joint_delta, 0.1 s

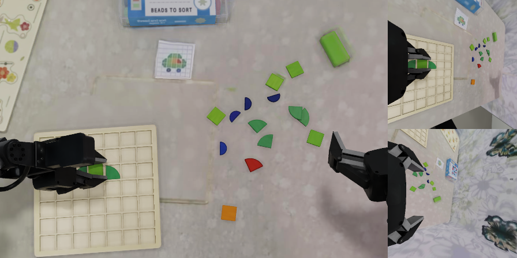R joints 21 -10 -10 -161 -20 80 -1, 358 -222 225, 80 14 -58, 17 -99 -1, 107. L joints -30 69 -68 -107 21 14 -37, 322 207 29, 5 -58 -82, -100 -8 0, 24. Camera 154 34 1085, 22 0 -97, 1 -100 0

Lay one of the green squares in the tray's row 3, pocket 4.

L502501499498497503503512
